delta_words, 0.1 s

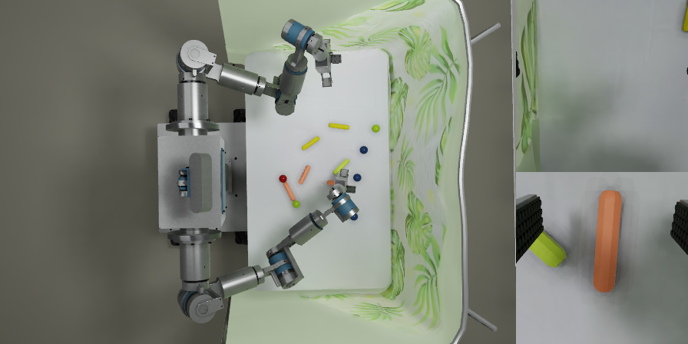R 397 1921 -53, 29 96 5, -11 8 -99, 74. L 289 1658 363, 28 96 2, 4 2 -100, 92. Camera 1991, 2 100 0, 100 -2 0

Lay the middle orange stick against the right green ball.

R close 2 L right 0 tipaway 0
